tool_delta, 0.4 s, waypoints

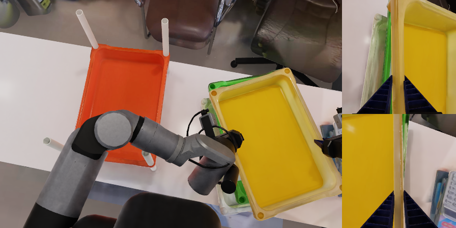R 491 922 197, -25 87 41, 95 13 30, 19. L 189 926 213, 30 80 52, 83 -48 27, 22. Camera 1123, 0 95 30, 100 0 0

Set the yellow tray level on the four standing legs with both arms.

R601405433498501505481 L623495402498497505478
